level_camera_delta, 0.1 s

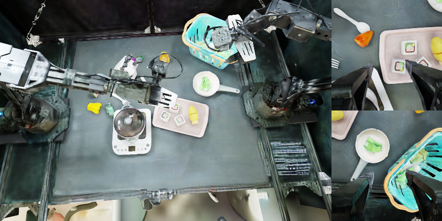R 201 584 440, -31 94 15, -29 -24 93, 51. L -35 688 312, 12 92 37, 96 -2 -28, 52. Camera 808, -1 93 36, 100 1 0

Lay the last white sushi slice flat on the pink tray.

done
